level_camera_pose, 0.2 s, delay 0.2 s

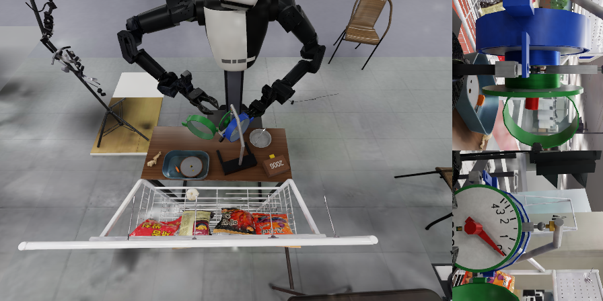R -59 711 596, 73 0 -68, -68 1 -73, 38. L 78 784 567, -71 5 -70, -70 0 71, 11. Camera 953, 0 89 46, 100 0 0
R485678399573500432432501427038 L519696392429505430430500571011

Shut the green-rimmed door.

R457679406583508444444499417038 L519696392429505430430500571000
